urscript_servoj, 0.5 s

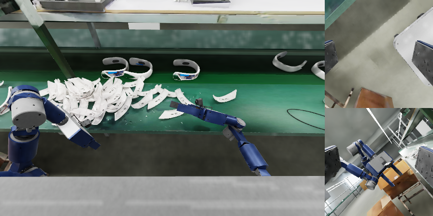R joints -80 83 81 -73 120 85 -57, 464 -57 253, 4 94 34, 73 21 -66, 86. L joints -107 -82 126 -138 -26 137 -15, 386 307 126, 10 -8 -99, -65 -76 0, 86. Torso joints 521. Base. Head 0 51. Camera 116 1 676, 62 0 -78, 0 -100 0
servoj([-1.4017, 1.4410, 1.4176, -1.2745, 2.0928, 1.4801, -0.9871]) # right
rq_move(0) # right
servoj([-1.8737, -1.4244, 2.2004, -2.4158, -0.4551, 2.3953, -0.2644]) # left
rq_move(0) # left
set_torso([0.521])
set_base([0.000, 0.000, 0.0000])
set_head([-0.0001, 0.8979])

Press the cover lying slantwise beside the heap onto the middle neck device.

set_base([0.022, -0.012, 0.0000])
set_head([-0.0001, 0.8952])
